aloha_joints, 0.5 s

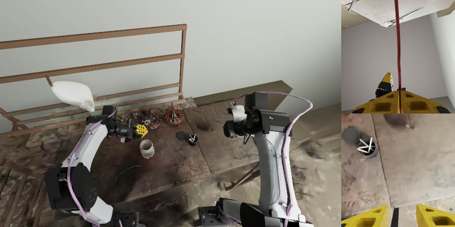R joints -12 77 99 -84 -6 -11, 275 -291 308, 47 1 -88, 1 -100 0, 23. L joints -1 97 83 -62 68 -93, 335 92 249, 9 -93 -37, 98 1 22, 1. Camera -44 -8 817, 65 -4 -76, -7 -100 0
[-0.012, 1.687, 1.451, -1.074, 1.183, -1.618, 0.01, -0.212, 1.351, 1.728, -1.471, -0.107, -0.196, 0.24]

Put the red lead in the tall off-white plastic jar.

[-0.006, 1.665, 1.168, -0.804, 1.174, -1.616, 0.00, -0.212, 1.351, 1.728, -1.471, -0.107, -0.196, 0.24]
